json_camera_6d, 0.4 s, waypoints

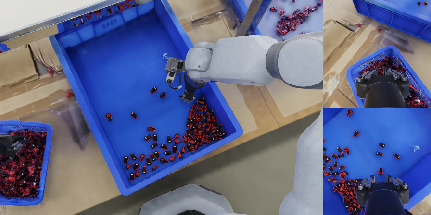R 82 -43 1124, -9 24 97, 20 -95 26, 36. L -448 105 1068, 22 -10 97, 84 52 -14, 16. Camera 1132, 0 -26 -97
{"right": {"position": [0.082, -0.043, 1.124], "rotation": [-0.976, -0.213, -0.038, 0.196, -0.947, 0.255], "gripper": 0.036}, "left": {"position": [-0.448, 0.105, 1.068], "rotation": [0.490, -0.850, -0.194, 0.844, 0.518, -0.138], "gripper": 0.016}}

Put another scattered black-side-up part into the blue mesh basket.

{"right": {"position": [0.082, -0.037, 1.155], "rotation": [-0.977, -0.212, -0.041, 0.195, -0.947, 0.255], "gripper": 0.037}, "left": {"position": [-0.438, 0.095, 1.047], "rotation": [0.488, -0.851, -0.193, 0.846, 0.516, -0.138], "gripper": 0.037}}
